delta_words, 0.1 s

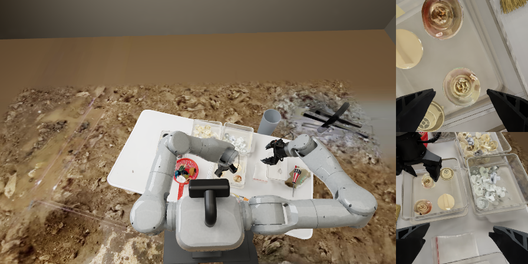R 347 1086 485, -52 82 23, 42 0 91, 78. L 123 1241 450, -1 100 -1, -64 -1 -77, 66. Camera 1302, -2 86 50, 100 2 0

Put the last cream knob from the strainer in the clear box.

R right 0 tipaway 0 open 1 L left 3 up 52 away 3 tipaway 0
